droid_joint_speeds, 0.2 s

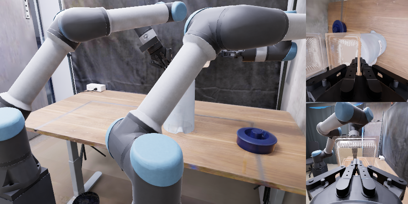R joints -218 -47 46 -4 -43 183, 606 -319 379, -9 99 -6, 100 9 0, 1. L joints -215 -49 41 72 -247 -51, 575 -107 301, 10 -55 -83, -15 82 -56, 7. Camera -367 -376 486, 88 33 -34, 35 -94 0

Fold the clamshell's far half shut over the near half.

[0.04, -0.12, 0.05, -0.05, 0.04, 0.10, 1.00, 0.00, 0.00, 0.00, 0.00, 0.00, 0.00, 1.00]
